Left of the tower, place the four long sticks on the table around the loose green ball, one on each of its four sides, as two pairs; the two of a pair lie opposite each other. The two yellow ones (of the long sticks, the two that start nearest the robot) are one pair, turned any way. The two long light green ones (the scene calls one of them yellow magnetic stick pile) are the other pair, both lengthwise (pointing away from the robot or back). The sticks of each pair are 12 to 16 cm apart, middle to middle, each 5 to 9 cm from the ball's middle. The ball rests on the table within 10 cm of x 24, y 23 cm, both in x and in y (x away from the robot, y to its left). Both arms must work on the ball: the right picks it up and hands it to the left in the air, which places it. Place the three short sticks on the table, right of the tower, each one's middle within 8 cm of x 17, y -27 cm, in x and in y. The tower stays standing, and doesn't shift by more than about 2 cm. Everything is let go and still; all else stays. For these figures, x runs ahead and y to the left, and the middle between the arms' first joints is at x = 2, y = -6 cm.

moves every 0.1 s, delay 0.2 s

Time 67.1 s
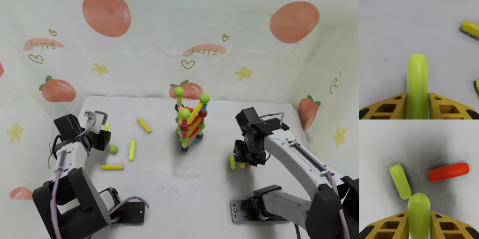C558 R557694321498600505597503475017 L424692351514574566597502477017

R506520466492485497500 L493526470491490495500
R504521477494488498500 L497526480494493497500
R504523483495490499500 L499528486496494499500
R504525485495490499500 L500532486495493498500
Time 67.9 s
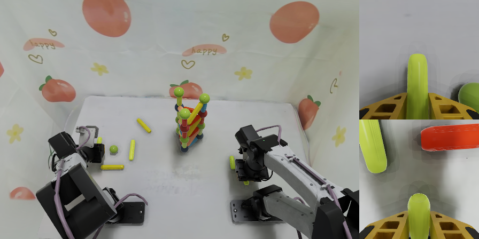C558 R559703309501600497600499496017 L417703342505577564600498496017

R500513497499496500500 L500516493497496499500
R500514496499497500500 L500516493497497499500
R500514496499497500500 L501517492497497499500
R501513494498497499500 L503516491496497499500
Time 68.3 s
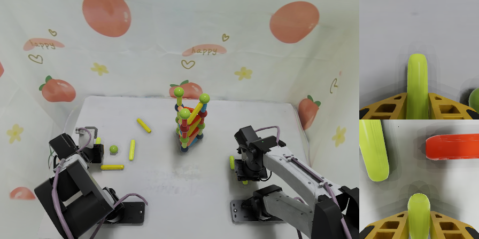C558 R559705311500600499600500497017 L415704343502576565600499498017

R502511492497497499500 L504516489495497498500
R502511490497497499500 L504515489495497498500
R502510490497497499500 L505515489495498498500
R502510490497497499500 L505515489495498498500
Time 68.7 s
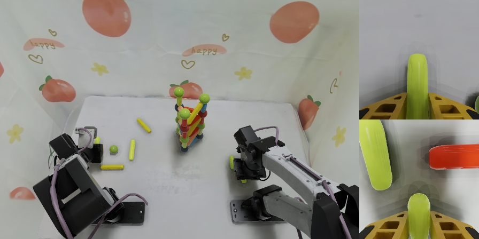C558 R558706312499600501600501498017 L414705344500575566600501499017

R502509491497497499500 L505515489495498498500
R502507492498497499500 L503511492496498498500
R501504496 L501506496
R500502498 L501502498
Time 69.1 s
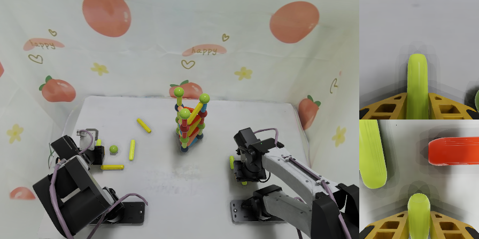C558 R559708310500600499600500499017 L415707342501577564600499499017

L501501499
hold
hold
hold
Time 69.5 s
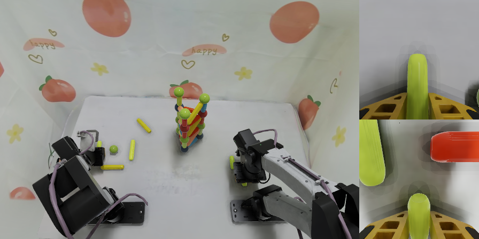C558 R559708309500600499600500500017 L415708341500578563600499501017

R500500499499500500521 L500500500500500500521
R500500500499500500521 L500500500500500500521
R500500500500500500512 L500500500500500500512
hold
hold
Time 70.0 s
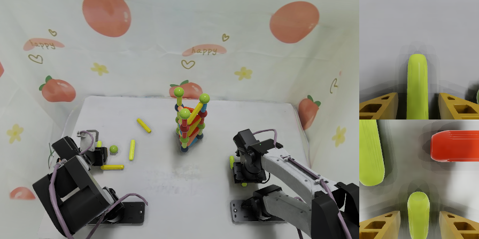C558 R559709309500600498600500501037 L415708341500578563600499501037

hold
R498492508503501501500 L496487504503500502500
R495484514507501502500 L493474509505500504500
R497466516507501502540 L503461515502495502506
R499449517506500502540 L511450523499489501506
R502445520506501502534 L519456527497484499500
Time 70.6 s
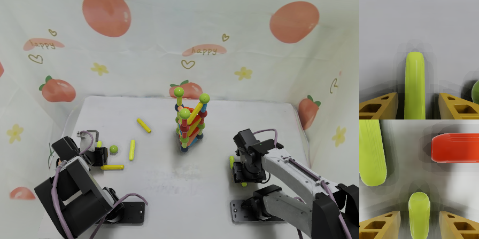C558 R558707310500600499600500501048 L416706340501578562600498501038

R505449521505500502517 L520467527496480498500
R506456519504500501508 L518479522494478496500
R508458519504500500500 L519485521493477496500
R511458519503500500500 L522488522493476496500
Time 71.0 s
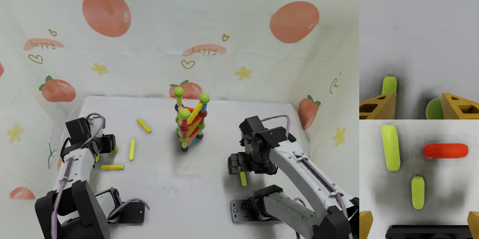C558 R559691313499600502600501501092 L426696347498582557600496508042

R511462518 L521489521494478497500
R509469511501499500500 L522490522494477497500
R508476502498499499500 L525491524494477496500
R507481499497499499500 L525492524495479496500
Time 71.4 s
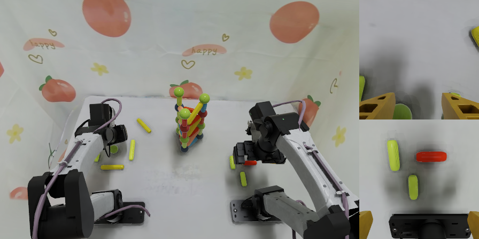C558 R562680317499600502600501500093 L437695352495589546597493524042

R505486503 L526492524495479497500
R503490505 L529493525495479497500
R503492505 L528493524496482497500
R503492505 L525493522497483497500
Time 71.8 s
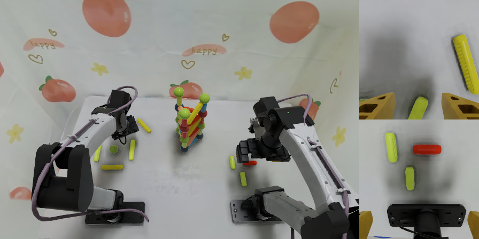C558 R564676316500600498600500502093 L447695357491594534591494541042

R502492505 L521494519497485497500
R502493505 L520494518498487498500
R502495504 L517495515498489498500
R501497502 L515495513498491499500
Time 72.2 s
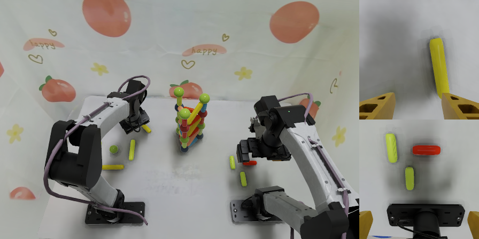C558 R564675317500600499600500502093 L456695362490596525584494555042

L513495512499493499500
L509496510500496500500
L508496506498496500500
R500500499 L509497503496496501500
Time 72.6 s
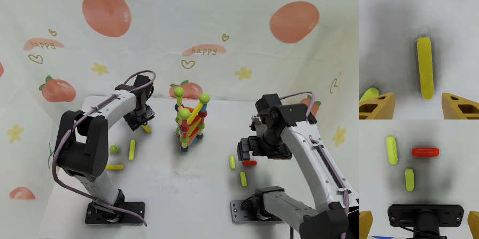C558 R564674317500600499600500501093 L460695365490597521578495562042

L511498503495496500500
L512498502495496500500
L511498503496496500500
L509497504498497500500
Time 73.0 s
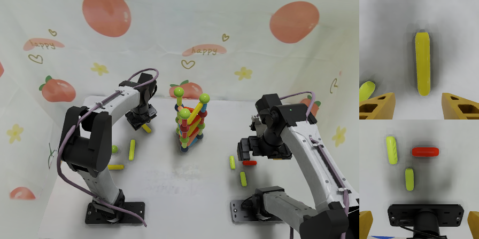C558 R564674317500600499600500501093 L461695365489598515576499565042

L507497505
L505497504
L505497504
L505497504
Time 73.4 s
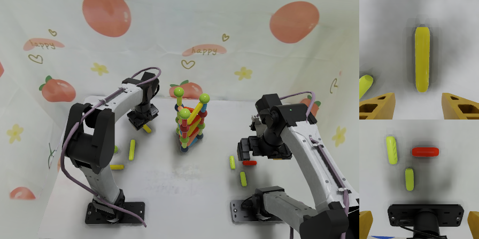C558 R564674317500600499600500501093 L463695365488599512573501568042

L504497504
L503498503
L502499502
hold
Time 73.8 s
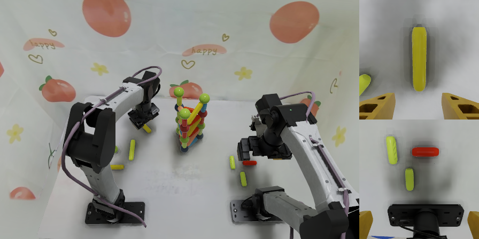C558 R564674317500600499600500501093 L464694365488599512573501568042

hold
hold
hold
L496508494497501501500
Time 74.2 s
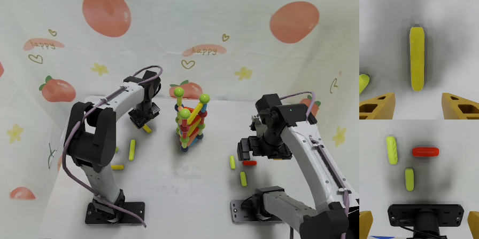C558 R564674317500600499600500501093 L464694366488599512574501568042

L492515488494500502500
L491527488494500501500
L490538490495500501500
L492537493497501501500
L493530494497501501500
L494520496499501500500
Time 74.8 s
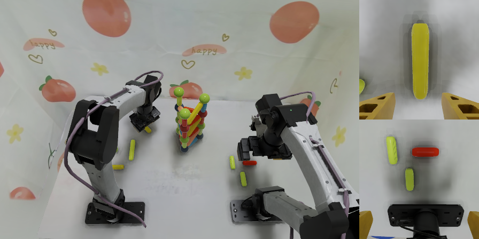C558 R564674317500600499600500501093 L464701364488599509574503568042

L495516499500501500500
L495513499501501500500
L495512500501501499500
L494510497
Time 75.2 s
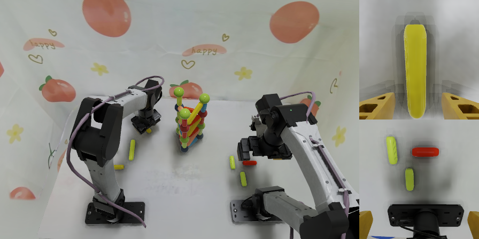C558 R564674317500600499600500501093 L464706366488599511574501567042

L493508495
L493508494497500501495
L493508494497500501495
L493508494498500501490
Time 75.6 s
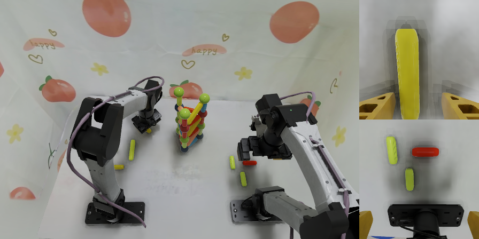C558 R564674317500600499600500501093 L465707367489599513574499567041

L493506495498500501490
L494505495499500501490
L496503497499500500490
L497502498500501500490
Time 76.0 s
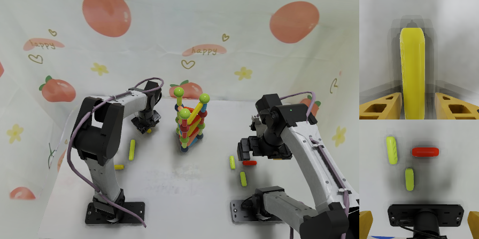C558 R564674317500600499600500501093 L464708366489599511574501567028

L499500500500500500490
L499500499500500500490
L499500499500500500491
L499500499500500500492
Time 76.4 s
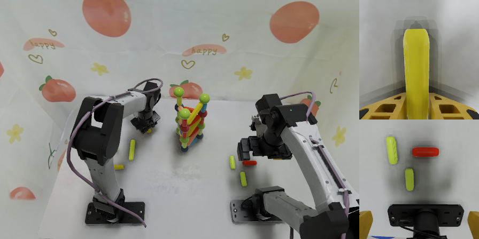C558 R564674317500600499600500501093 L463709366489599511574501567017

L499500499500500500495
L499500499500500500505
L501493505503500499500
L503486512506500498500
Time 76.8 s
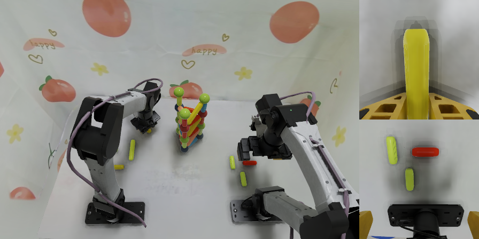C558 R564674317500600499600500501093 L463709366489599511574501567017

L505472511506500498500
L507459510506500498500
L507454503504500499500
L507455502503500499500
L507467504504500499500
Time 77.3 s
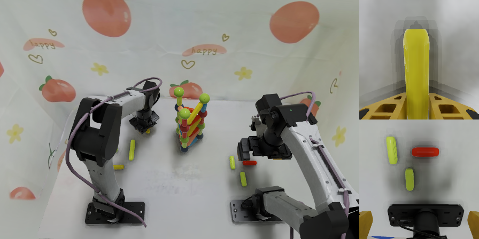C558 R564674317500600499600500501093 L462706364488599509574503567017

L508477509506500499500
L508481511506500498500
L508481511506500498500
L508481511506500498500
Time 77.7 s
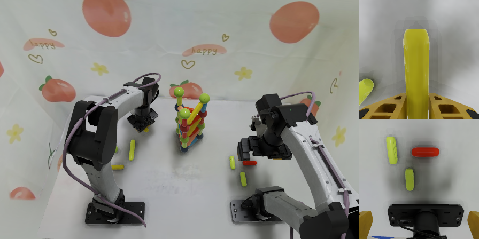C558 R564674317500600499600500501093 L462701362488599506574505567017

L508481512507500498500
L507484510506500499500
L506490505504500499500
L503496502
hold
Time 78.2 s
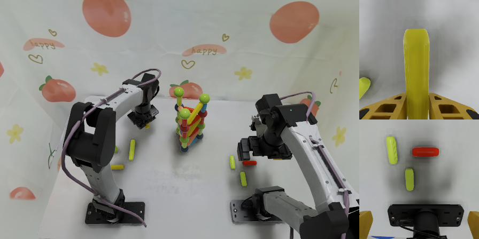C558 R564674317500600499600500501093 L463696365489599511574500567017

hold
hold
L493500500501495500500
L487499500501490500500
L477499498501483500500
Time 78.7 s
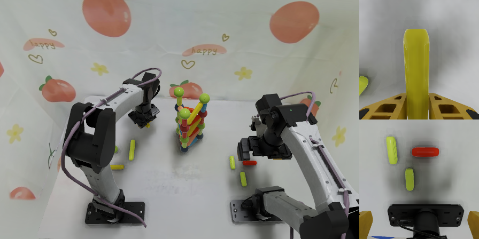C558 R564674317500600499600500501093 L464696365489599512574500567017

L469499496501478500500
L463501492500474501500
L462504487499473501500
L462509483497473501500
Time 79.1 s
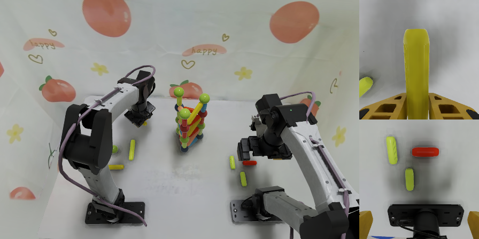C558 R564674317500600499600500501093 L459694366489598514563496578017

L462511482496473501500
L463513479495473501500
L464515477494473501500
L468520474493473501500
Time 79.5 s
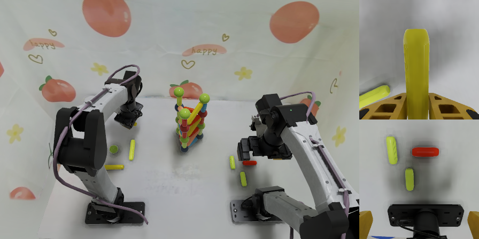C558 R564674317500600499600500501093 L448694364486598510540496592017

L472524474492475501500
L481521478493481501500
L487524483494485501500
L491528485494488501500
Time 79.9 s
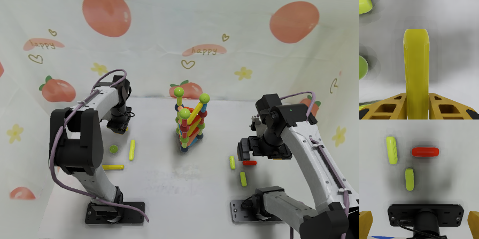C558 R564674317500600499600500501093 L440697359484599503515500599017

L492531484493489501500
L492530486492491501500
L493527489494493501500
L493524493496495501500
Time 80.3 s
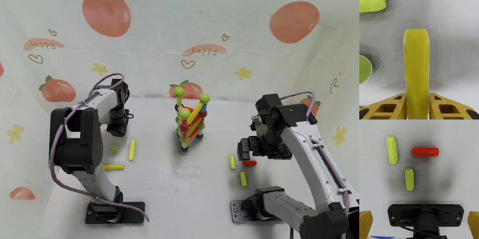C558 R564674317500600499600500501093 L439700357484599500504501600017

L494523495497497501500
L494523495496498501500
L494524494496498501500
L494523493496498500500
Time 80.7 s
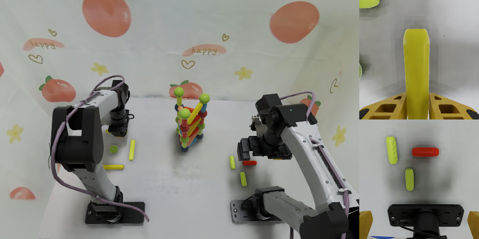C558 R564674317500600499600500501093 L438702359483599502501498600017

L494521490495498500500
L494520487494498500500
L494519487493498500500
L494519487493498500500
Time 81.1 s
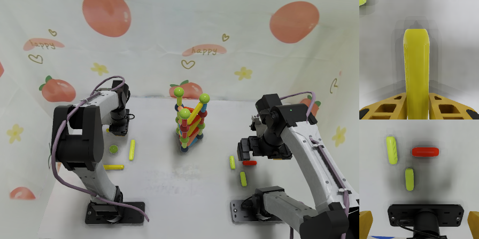C558 R564674317500600499600500501093 L438704361483599505501495600017

L494518488494498500500
L496515490495499500500
L498508494
L499503498
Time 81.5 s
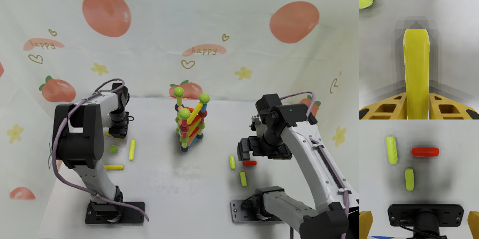C558 R564674317500600499600500501093 L437707359483599500499499600017

hold
hold
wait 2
L501500500500500500521
L501500500500500500521
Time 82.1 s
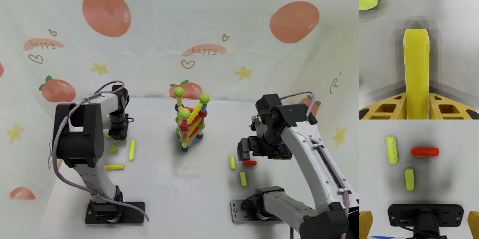C558 R564674317500600499600500501093 L437708358483599499499501600017

L500500500500500500512
hold
hold
hold
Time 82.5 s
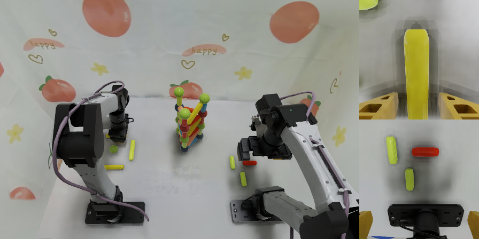C558 R564674317500600499600500501093 L437708358483599499499501600037

L501493508503500500500
L501485515506500500500
L498469511506500500540
L494452508506500500540
L486440499507500501535
L480434495509501501517
L475437487509502501508
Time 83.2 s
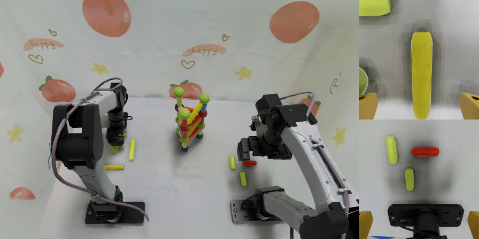C558 R564674317500600499600500501093 L436703356483599497498503600080

L471442482507503501500
L471447479506504502500
L471450479506505502500
L481461485505505502500
